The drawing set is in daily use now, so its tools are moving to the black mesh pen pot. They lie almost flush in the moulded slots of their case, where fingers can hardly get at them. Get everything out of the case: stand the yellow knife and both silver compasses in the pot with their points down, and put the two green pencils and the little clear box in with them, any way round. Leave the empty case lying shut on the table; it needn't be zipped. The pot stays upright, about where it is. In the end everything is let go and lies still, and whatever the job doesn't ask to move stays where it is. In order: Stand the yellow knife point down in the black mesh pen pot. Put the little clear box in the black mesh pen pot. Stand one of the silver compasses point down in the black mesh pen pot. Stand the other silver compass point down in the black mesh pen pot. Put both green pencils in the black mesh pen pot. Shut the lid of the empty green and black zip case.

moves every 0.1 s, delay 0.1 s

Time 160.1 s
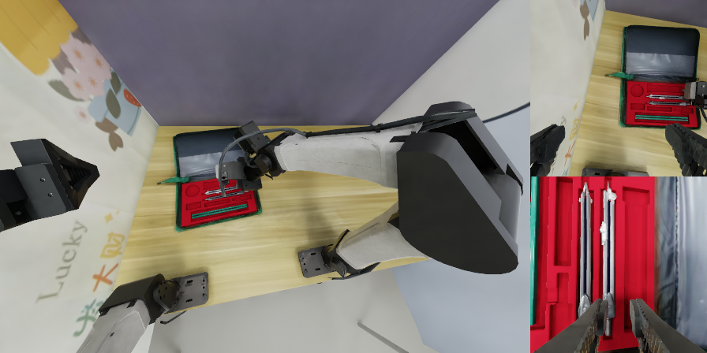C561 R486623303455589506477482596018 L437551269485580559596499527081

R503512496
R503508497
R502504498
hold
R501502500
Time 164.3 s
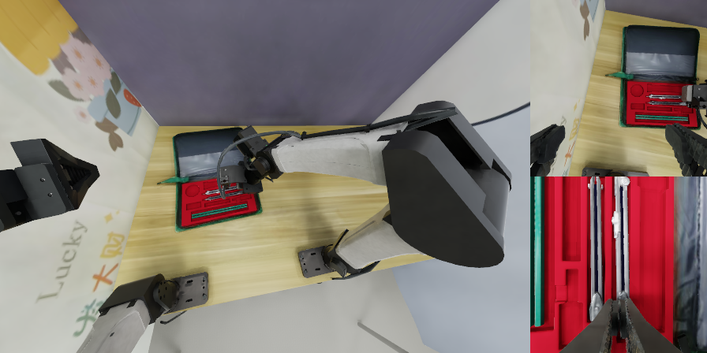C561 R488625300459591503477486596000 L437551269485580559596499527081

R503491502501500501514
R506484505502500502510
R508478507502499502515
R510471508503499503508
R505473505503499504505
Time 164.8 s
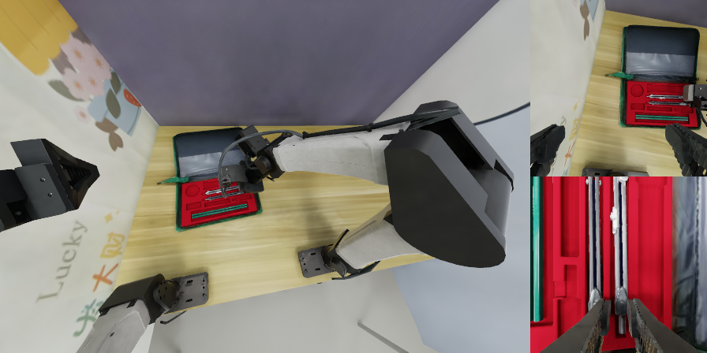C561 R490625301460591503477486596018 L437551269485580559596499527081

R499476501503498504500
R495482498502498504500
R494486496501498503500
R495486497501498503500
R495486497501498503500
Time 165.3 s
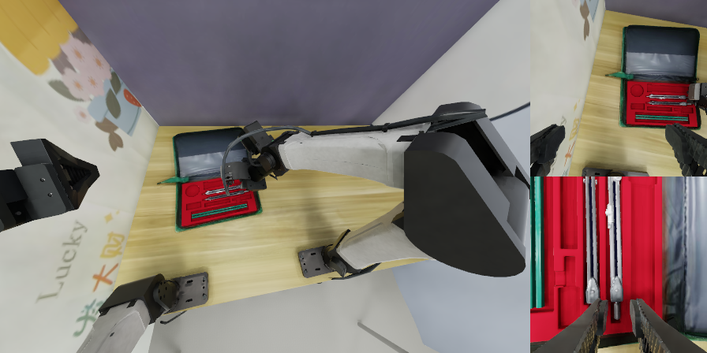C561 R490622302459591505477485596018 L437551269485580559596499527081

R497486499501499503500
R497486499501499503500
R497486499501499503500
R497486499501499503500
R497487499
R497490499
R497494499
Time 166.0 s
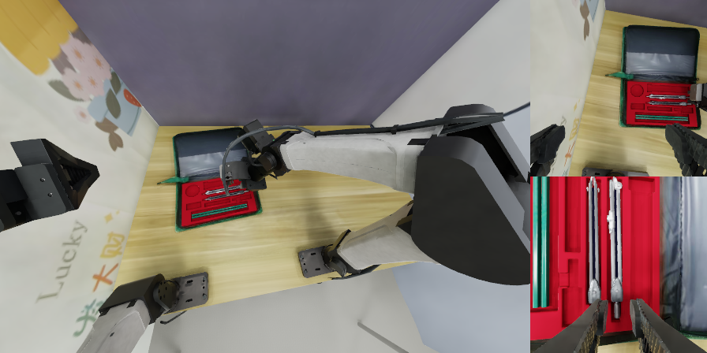C561 R490620301457590506477483596018 L437551269485580559596499527081

R498497500
R498497501
R498497502
R498498502
R499499502
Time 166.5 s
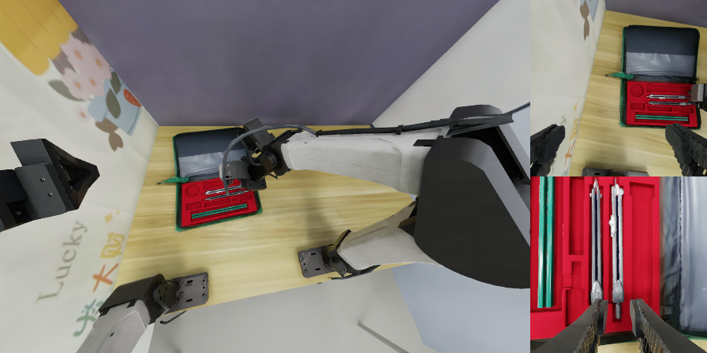C561 R490619301456590505477484596018 L437551269485580559596499527081

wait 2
R497503502
R494506502
R492508503
R491511503
R493513503
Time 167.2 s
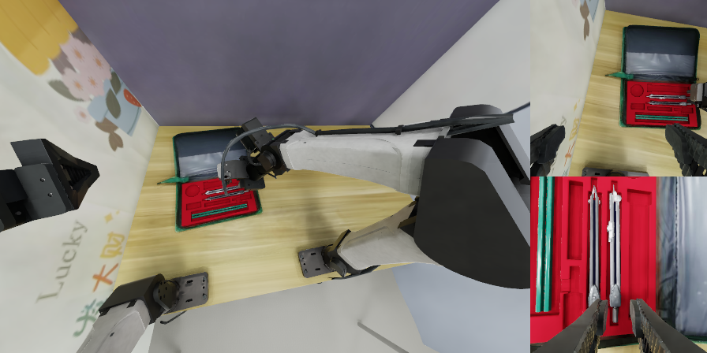C561 R488619301455589505476482595018 L437551269485580559596499527081

R496515502
R498516502
R500516502
R501518501
R502517500
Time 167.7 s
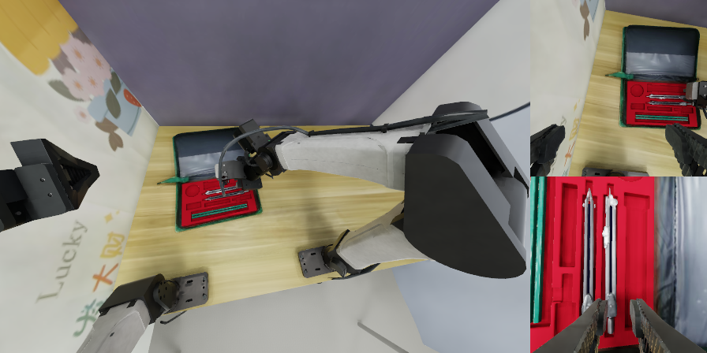C561 R486620302454589506476481595018 L437551269485580559596499527081

R503516499498501498500
R504515498498501497500
R505515497498501497500
R505515497498501497500
R505515497498501497500
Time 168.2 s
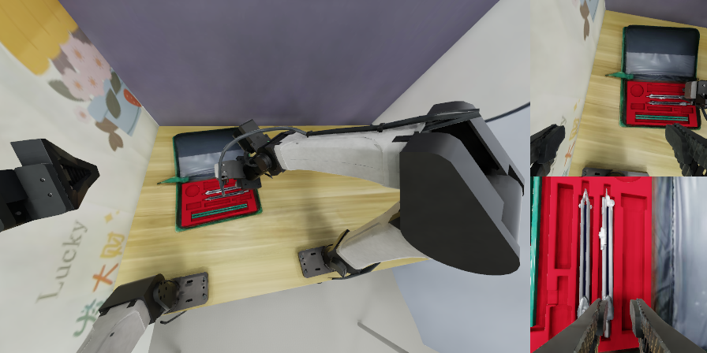C561 R486621303454589506476481595018 L437551269485580559596499527081

R505514497498501497500
R504510497498501498500
R503504499
hold
hold
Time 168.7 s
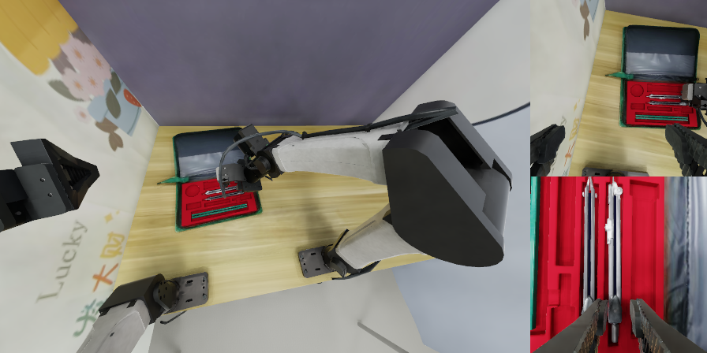C561 R487624302456590505476483596018 L437551269485580559596499527081

hold
R501501501
R501502501
R500503500
R500504500
R500504500
R500505501
R500504500
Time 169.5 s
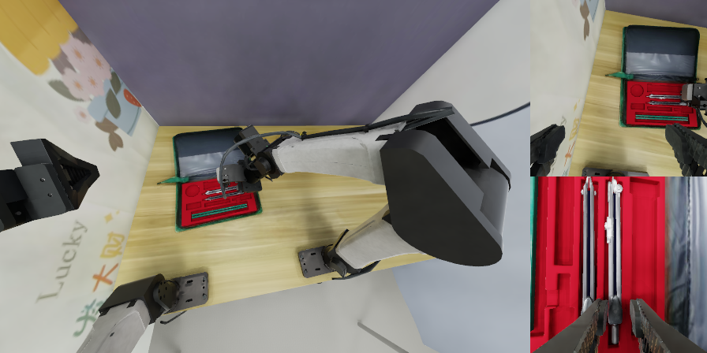C561 R487625302456589505476483596018 L437551269485580559596499527081

R500503500
R500502500
R501503500
R501502500
R500502500
R500502500
R500502500
R501502500
R500502500
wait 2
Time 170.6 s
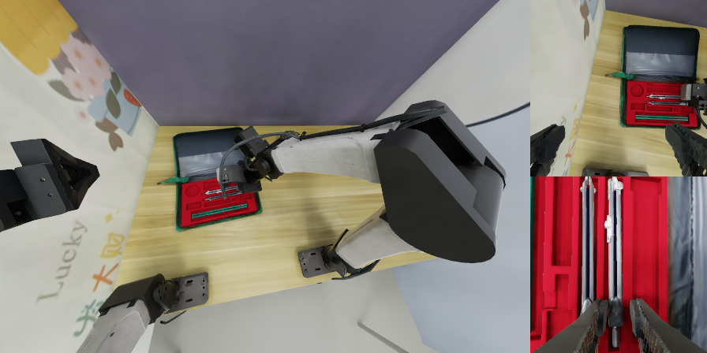C561 R487626302456590504476484596018 L437551269485580559596499527081

R501500500498500499500
R501501500496500499500
R501502499495500498500
R501502497493499498500
R501502497494499499495
R501502497495499499495
R501501498497500499492
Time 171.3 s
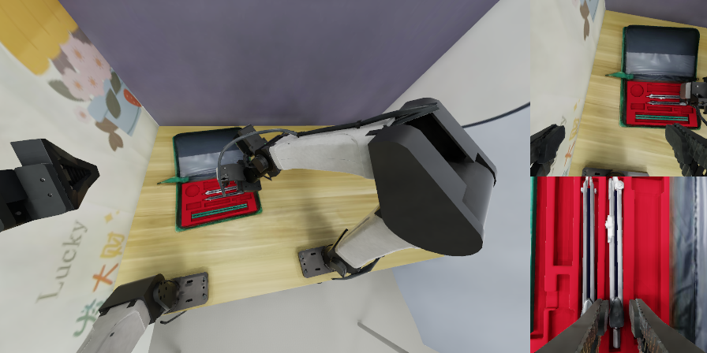C561 R487626301457590500476488596013 L437551269485580559596499527081

R501501499498500499493
R501501500499500499494
R501501500499500499495
R500501500499500499495
R500501500499500500506
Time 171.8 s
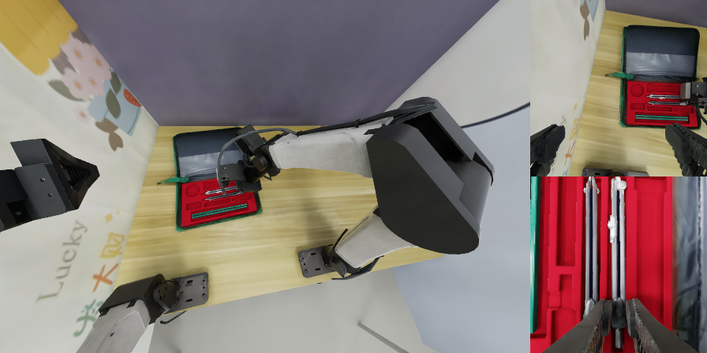C561 R487626301457590499476490597012 L437551269485580559596499527081

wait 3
R500499499
R501496499
R500493499
R500489499
R500484500
R499479500
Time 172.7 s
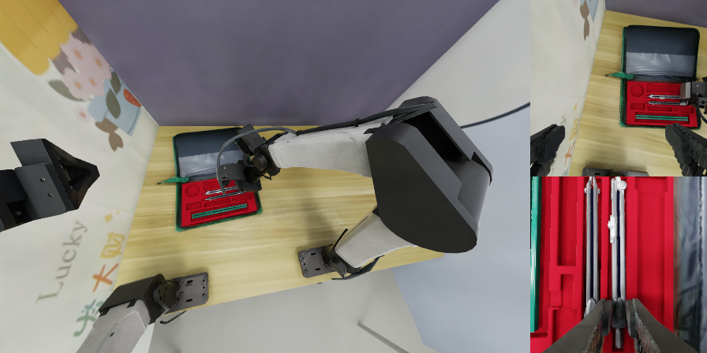C561 R487626301458591498476491597012 L437551269485580559596499527081

R499476500
R498474500
R498475501502500502500
R497477501503500503500
R496479502503500504500
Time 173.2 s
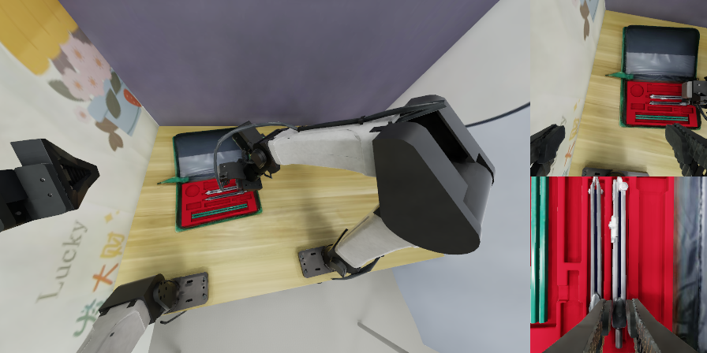C561 R488624300461592496476494597012 L437551269485580559596499527081

R495480503504499504500
R494480504504499504500
R494480505504499505500
R494482505504500504500
R496488503503500503500
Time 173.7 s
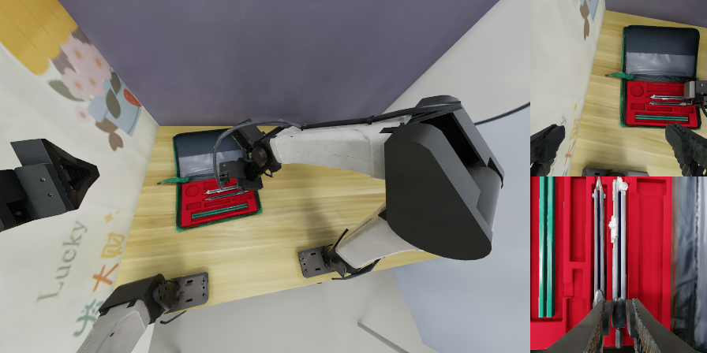C561 R488621301459591498476492597012 L437551269485580559596499527081

R497495501
hold
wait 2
R505503501500500500504
R511504502
R514508502
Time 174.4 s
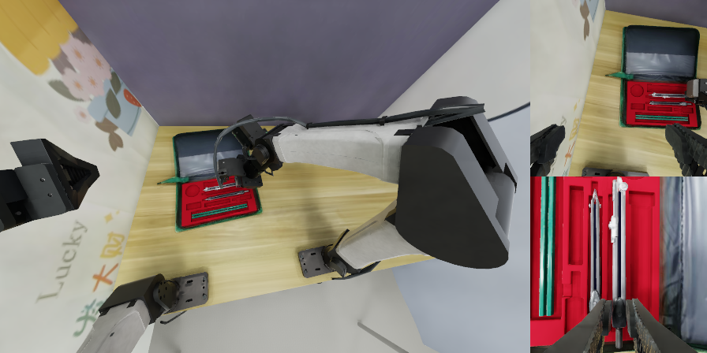C561 R487619302458591499476490597011 L437551269485580559596499527081

R515512500
R511514497
R505514495
R502511496
R502511496
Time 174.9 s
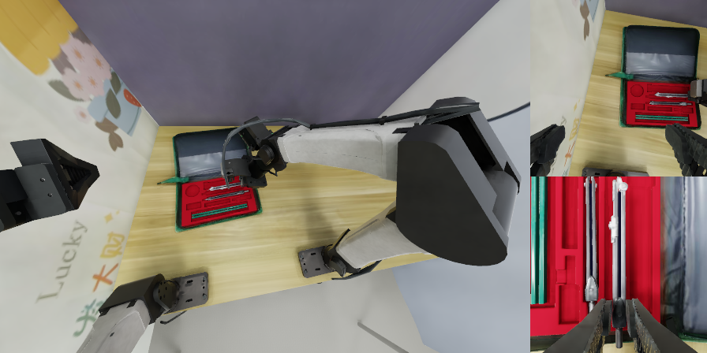C561 R490621303458591500477489597006 L437551269485580559596499527081

R503511495498499501515
R504511494498499500515
R504510494497499499508
R504510494
R505510494497499499500
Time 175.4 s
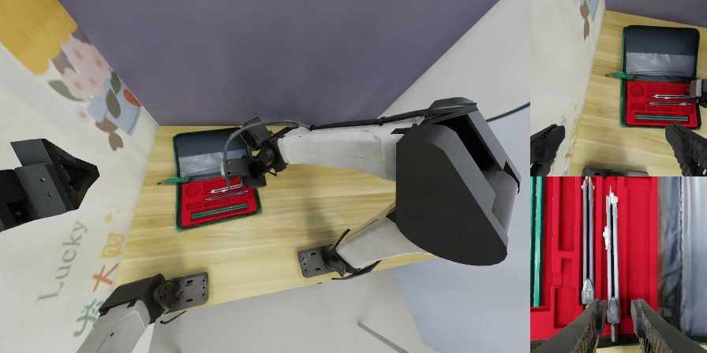C561 R490622303457590501476488596020 L437551269485580559596499527081

R505510494
R505510496495500498500
R503507499493500498500
R502506500492500498500
R499503502493500499500
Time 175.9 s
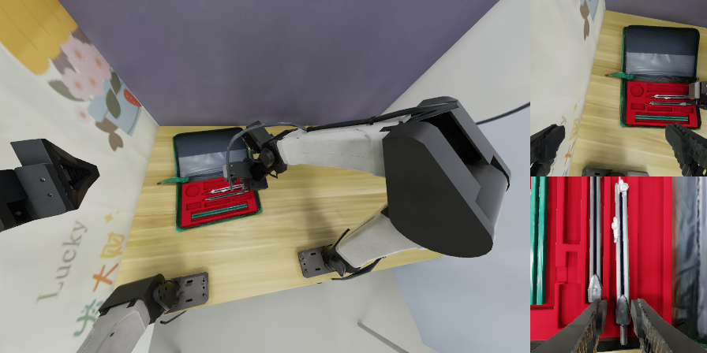C561 R492625303458591495476494597020 L437551269485580559596499527081

R499503500495500499500
R499502499496500499500
R499502499498499499494
R499502499498499499494
R499502500499499499490
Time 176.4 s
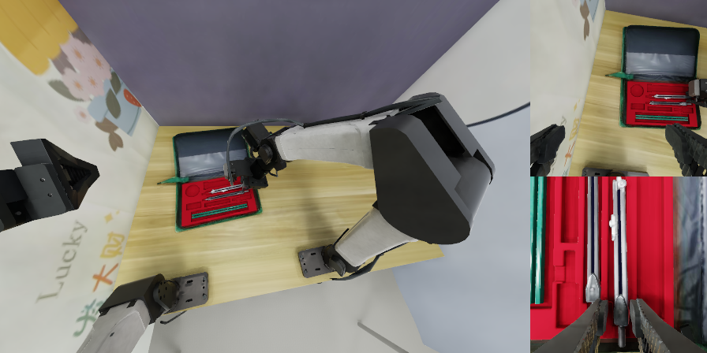C561 R492626302458590492476497597014 L437551269485580559596499527081

R499502501499500499491
R499502500499500499492
R499502500499500499493
R500502500500500499495
R500502501500500499504
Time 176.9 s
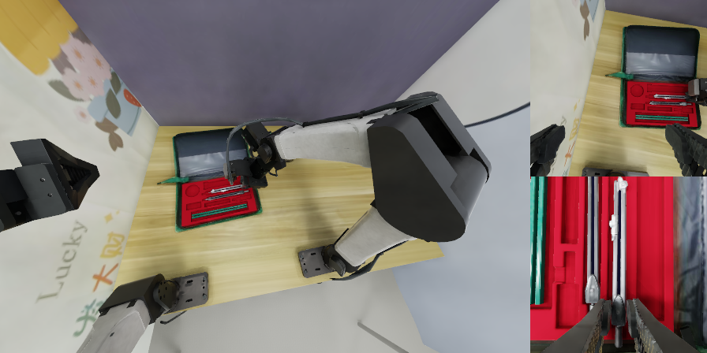C561 R491626303458590491476498597013 L437551269485580559596499527081

R501498501
R501494501
R501487501
R501480501
R500472501
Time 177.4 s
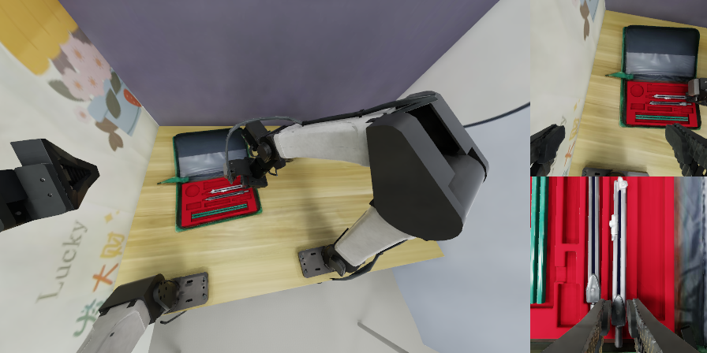C561 R492625302459591490476500597013 L437551269485580559596499527081

R500465501
R500469501
R501474501503500501500
R501481501503500501500
R501485501503500501500
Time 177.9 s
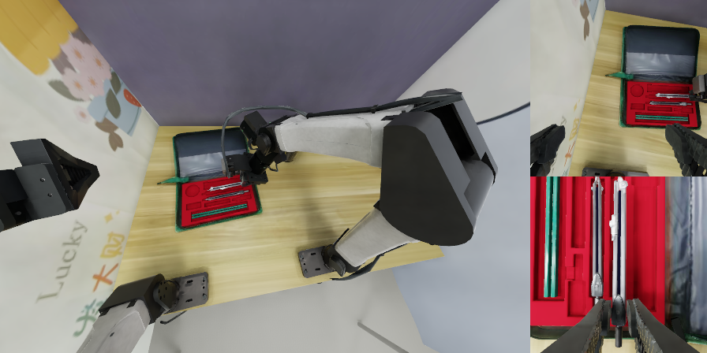C561 R492620302461591488476502597013 L437551269485580559596499527081

R500484502504500502500
R499484503504500502500
R498485503504500502500
R498490503503500502500
R499496501
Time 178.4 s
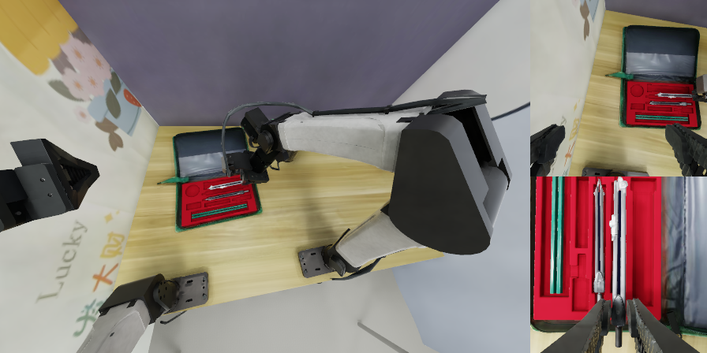C561 R492616303459591491476499597013 L437551269485580559596499527081

hold
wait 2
R508484504502501494500
R516466508505501489500
R524454513508502483500
R531452514510502480500
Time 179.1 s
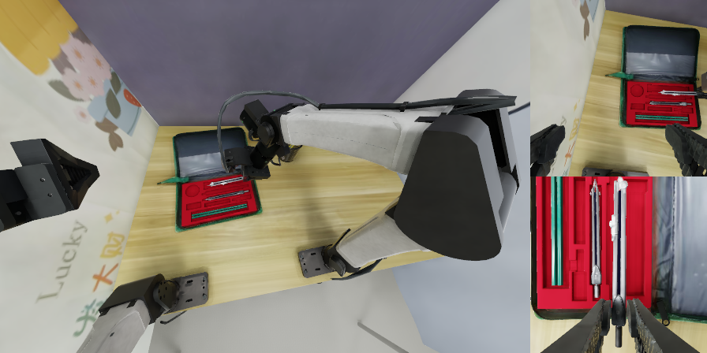C561 R494605308466594500477492597013 L437551269485580559596499527081

R542462511509503475500
R549472509507503471500
R553476510507503470500
R554475513508503470500
R555476515508503470500
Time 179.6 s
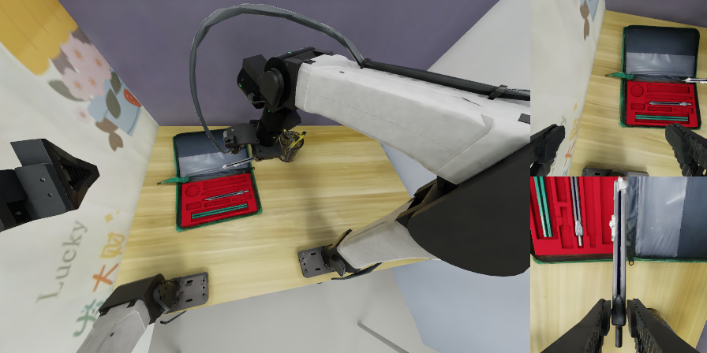C561 R507590314493599516477483596013 L437551269485580559596499527081

R556477518508504469500
R555480519508504470500
R553484519507504470500
R544492514504503475500
R543492516504503476500
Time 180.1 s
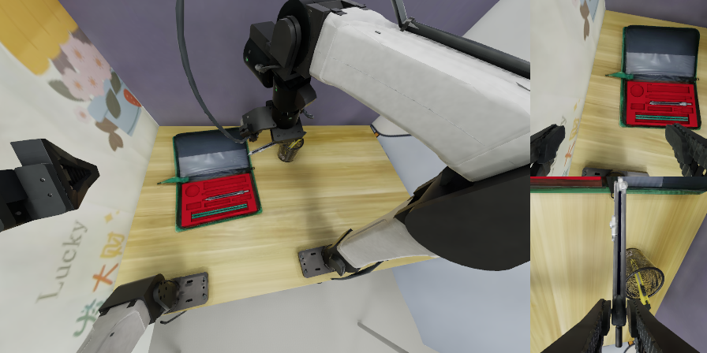C561 R521581320518594528476477594013 L437551269485580559596499527081

R543490518505502476500
R537491518505502479500
R538491519506502478500
R537493519505502478500
R537494520505502479500
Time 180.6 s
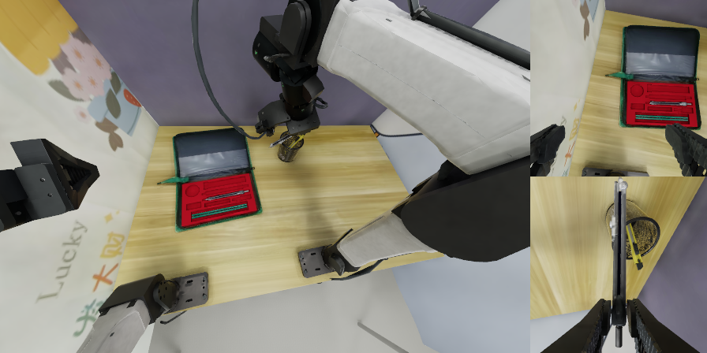C561 R533577326538586536473473593013 L437551269485580559596499527081

R534497520504502481500
R528500518504501484500
R523503517503501487500
R519507514502501488500
R517507512501501490500
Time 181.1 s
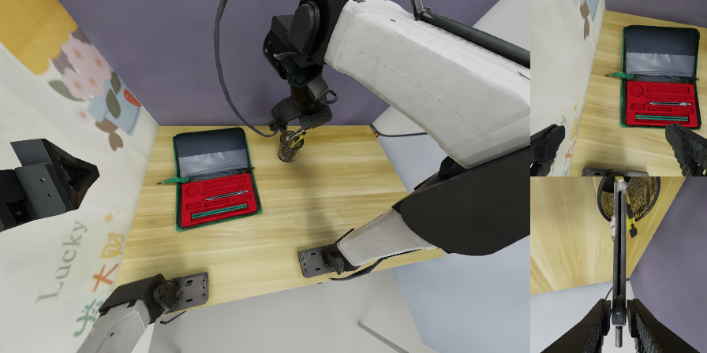C561 R543575332550577540471471591013 L437551269485580559596499527081

R515508510500501491500
R514507510500501491500
R514508510500501491500
R514509509500501491500
R512509507500501492500
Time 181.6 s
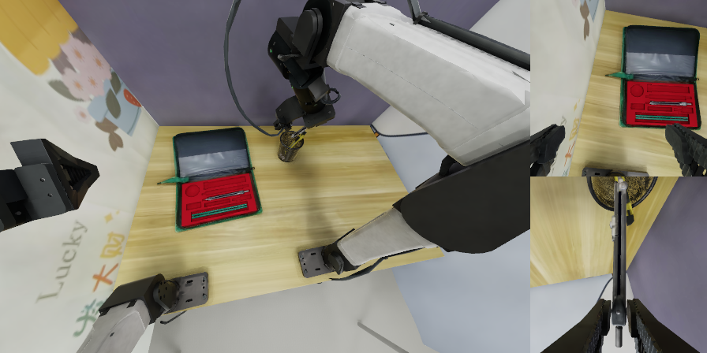C561 R545575334553574542470471591013 L437551269485580559596499527081

R509508506499501493500
R507507505499501494500
R507506504499501495500
R507506504499501495500
R507506504499501495500
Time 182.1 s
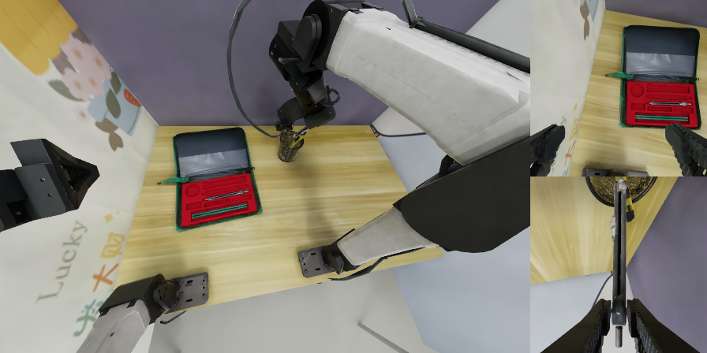C561 R546575335554573542469471590013 L437551269485580559596499527081

R506507503499501496500
R503507502499501497500
R501504501
hold
hold
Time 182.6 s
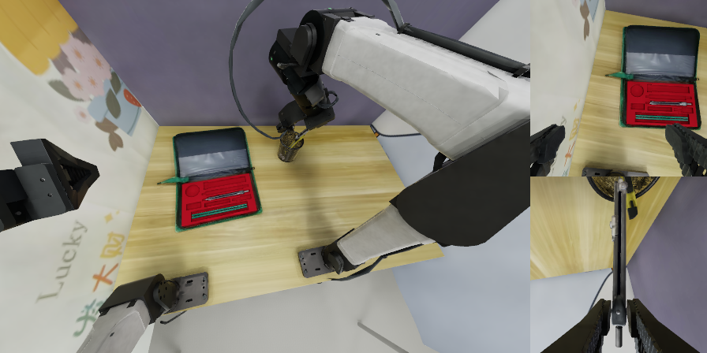C561 R548577336558571541469473591013 L437551269485580559596499527081

hold
hold
R497514503
R494528506
R492540509
R490542512
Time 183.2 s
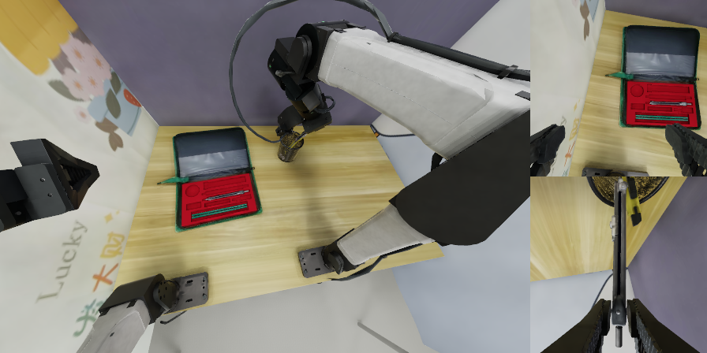C561 R548584336559571539469475592013 L437551269485580559596499527081

R491528512
R489522511503500502500
R488518510504500502500
R489519507
R489519505
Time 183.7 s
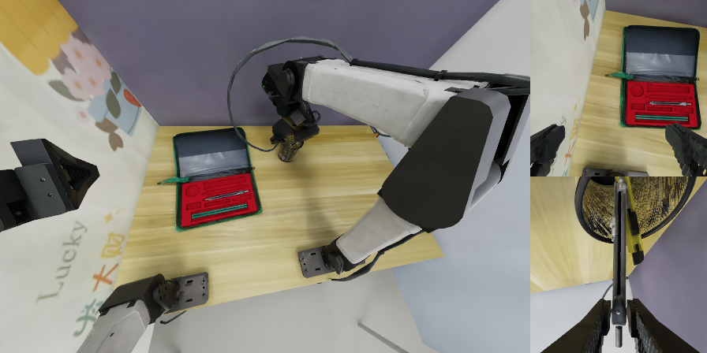C561 R545594339558571540469474591013 L437551269485580559596499527081

R490516504
R490512504
R491511502
R493508501
R494509501
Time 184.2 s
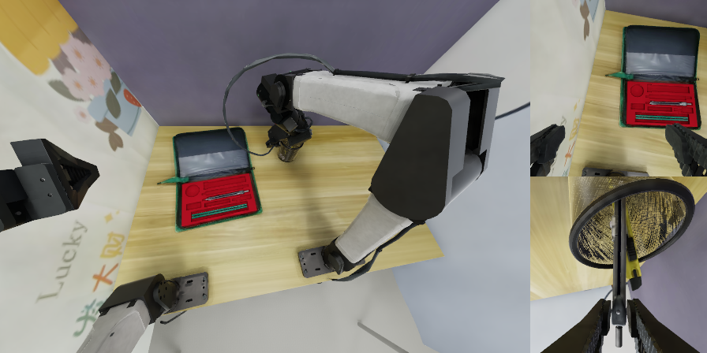C561 R543599340558571541469473591013 L437551269485580559596499527081

R494509501
R494510501
R494509500
R495506500500500500514
R496504500500500501506
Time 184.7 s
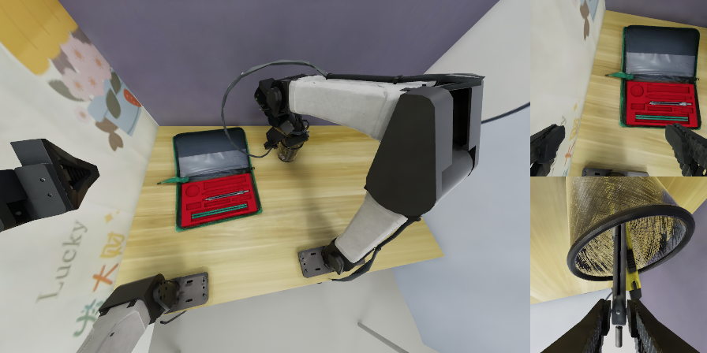C561 R542602341558571541469473591016 L437551269485580559596499527081

R497502499
R497502499
R497502499
R497502499
R497502498
R497502498
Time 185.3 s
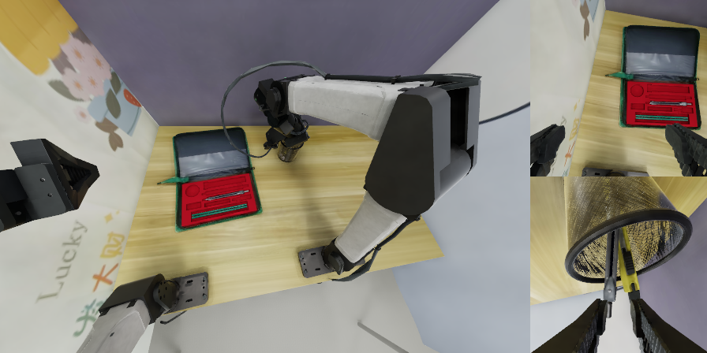C561 R541602341558570541469472591019 L437551269485580559596499527081

R498502499
R499502499
R499502499
R500502499
hold
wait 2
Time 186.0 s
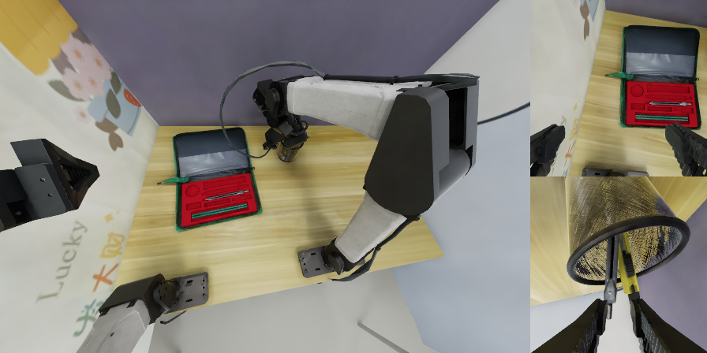C561 R541602341558571541469472591019 L437551269485580559596499527081

hold
hold
R495491496 L506507507500508501469
R489482492 L513514514500516502469
R483477487498500504504 L517523519499523503483
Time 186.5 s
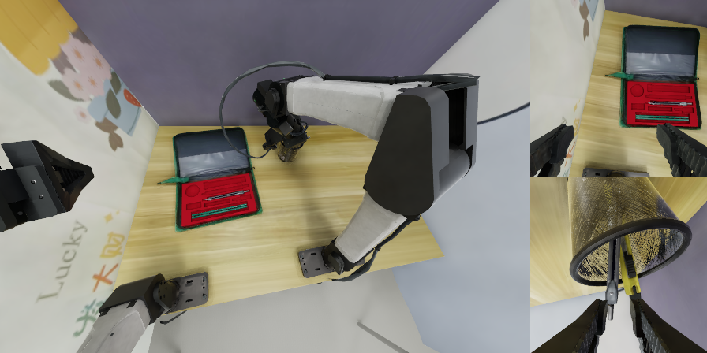C561 R539601339557571540469474591019 L438554271488581558598500521051

R479474486498500508500 L520525522500527503500
R479480482495500513508 L519526522502529503500
R478485477493499517506 L520526522504530503500
R476488475492499522500 L519528521504531503500
R473488474493498526500 L518527521504531503500
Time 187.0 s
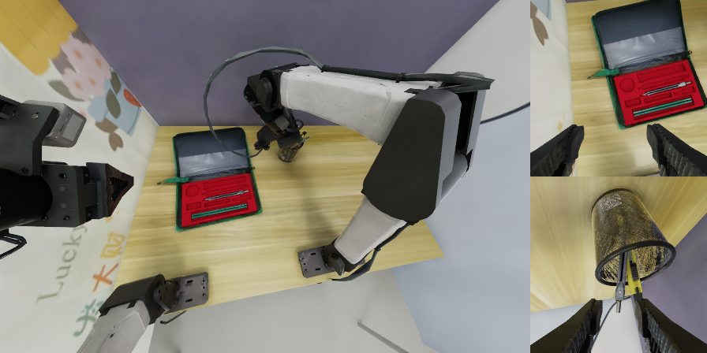C561 R532599333547581534471478593027 L443567277502583556600503491050

R471491474492498527500 L517527520505531503500
R470496473491498527500 L517528520505531502500
R469502473490497527500 L517529519504531502500
R469505473490497528500 L517530519504532502500
R468504475492498529500 L517531518504532502500
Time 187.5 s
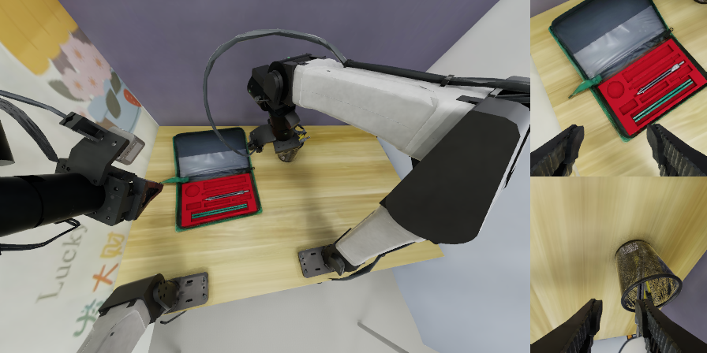C561 R522601322519596521475484596027 L448581284520584551589506455050

R466501478493497530500 L517531516504531502500
R465501480493497530500 L516531515504531502500
R465501482493498531500 L517530515504531501500
R465502482493498531500 L517532514504531501500
R465501482493498531500 L518533513503531501500
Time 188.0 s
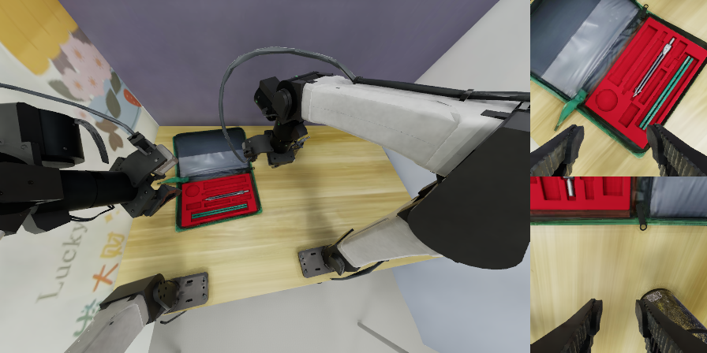C561 R513607312489599506478491597027 L451596289532586540568508427050

R464500484494497532500 L518533511503531500500
R463499485494497532500 L519532511503532500500
R463499486495497533500 L520536509503531500500
R463498487495498533500 L521539508503530499500
R471492494498498526500 L517527504502522498500
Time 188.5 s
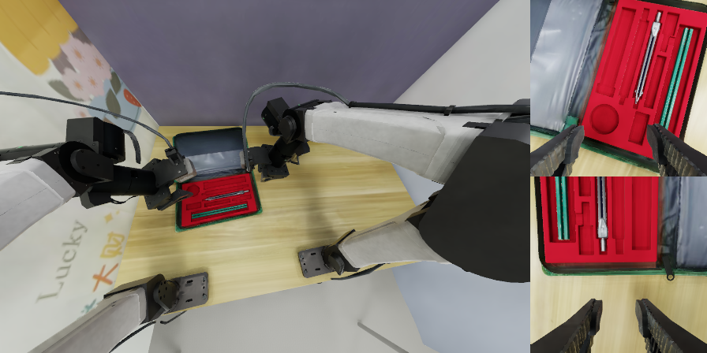C561 R506613303463593493478498597027 L455609294540587528542510410050

R471490497499499524500 L516528505502518498500
R472491499500499523500 L516527505503514497500
R475496495498499522500 L518531503501513497500
R479494496499499518500 L515525500500510496500
R479495499500499516500 L512513500500507496500
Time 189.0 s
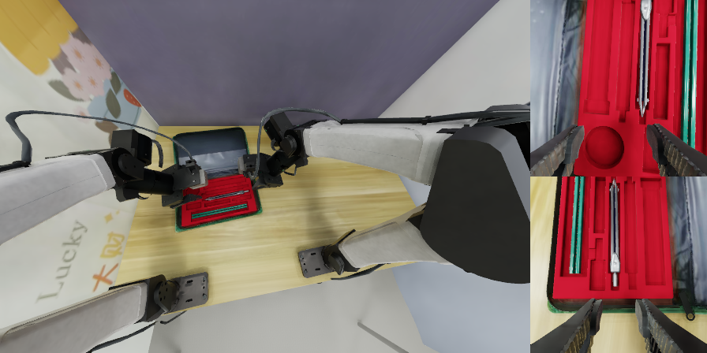C561 R500616299446583487477500597027 L458621296543588522526511404050

R480497499500499514500 L510504499500504496500
R481501498499499512500 L510502496499503496500
R483501497499499510500 L510502493498503495500
R484499498499499509500 L509502492497502495500
R485498498500499509500 L509502491497502495500
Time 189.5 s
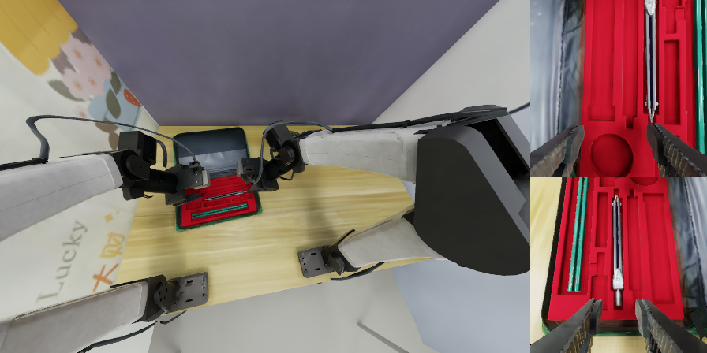C561 R496619298439578486477500597027 L459621298543587524524515404050

R486498499500499509500 L508503492497502496500
R487499498500499508500 L507502493497501497500
R487498498499499508500 L504501496498501498500
R489495499500499507500 L502500497
R491494500500499506500 L500501498
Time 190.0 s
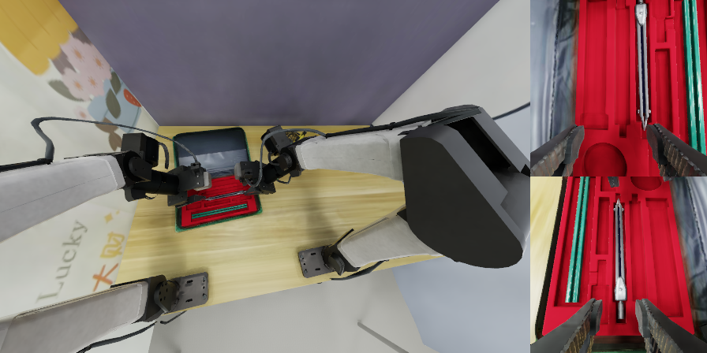C561 R494621297436576485477500597027 L461622297547586522523513403050

R492492500500499506500
R493492500500499505500
R493493500500499505500
R494493500500499505500
R495494500500499504500
